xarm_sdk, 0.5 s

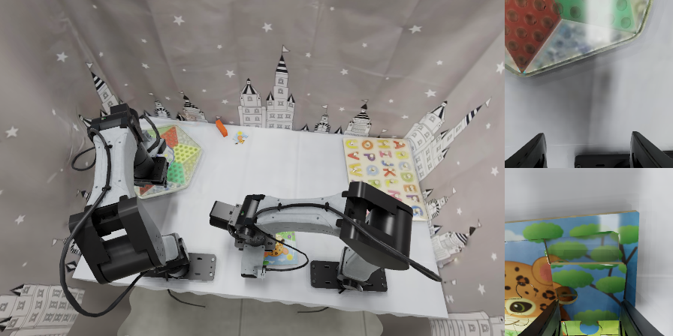R 70 21 25, 0 -4 -100, 0 100 -4, 39. L 189 306 131, -2 0 -100, 0 -100 0, 55. Camera -120 20 827, 47 3 -88, 6 -100 0
right.set_servo_cartesian([69.7, 20.7, 25.2, -177.7, 0.3, -179.8])
right.set_gripper_position(336)
left.set_servo_cartesian([188.8, 305.7, 131.2, 179.8, 1.0, 0.1])
left.set_gripper_position(478)

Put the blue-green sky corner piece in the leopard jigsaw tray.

right.set_servo_cartesian([65.3, 25.1, 31.2, -179.7, 0.4, -175.3])
right.set_gripper_position(302)
left.set_servo_cartesian([188.8, 305.5, 131.2, 179.8, 1.0, 0.1])
left.set_gripper_position(472)
